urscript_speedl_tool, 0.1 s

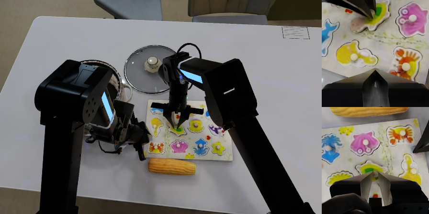R 5 822 348, -7 91 -42, -98 1 19, 10. L -85 830 315, 46 86 22, 25 11 -96, 0. Camera 850, -5 89 46, 100 6 0

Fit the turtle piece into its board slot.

speedl(in_tool([-0.012, 0.000, 0.009, 0.00, 0.00, 0.00]), a=5) # right
rq_move(255) # right
speedl(in_tool([0.000, 0.000, 0.000, 0.00, 0.00, 0.00]), a=5) # left
rq_move(255) # left
